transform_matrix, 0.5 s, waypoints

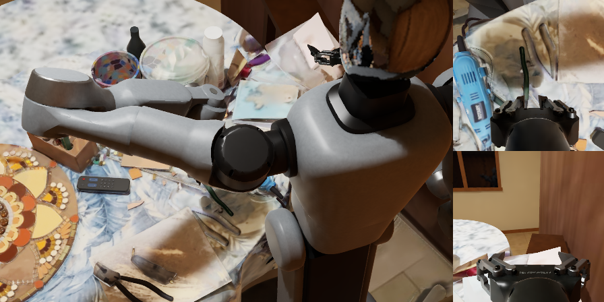R 544 -211 161, 95 17 -26, 17 -99 -1, 102. L 251 227 63, 0 0 -100, -24 97 0, 28. Camera -546 420 1363, 55 -17 -82, -30 -95 0
right matrix: 0.254 0.168 0.953 0.544 0.030 -0.986 0.166 -0.211 0.967 -0.014 -0.255 0.161; gripper: 0.102
left matrix: -0.971 -0.239 0.004 0.251 -0.239 0.971 0.001 0.227 -0.004 0.000 -1.000 0.063; gripper: 0.028

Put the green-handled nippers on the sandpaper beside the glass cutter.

left matrix: -0.977 -0.212 0.006 0.263 -0.212 0.977 0.001 0.218 -0.006 0.000 -1.000 0.062; gripper: 0.027
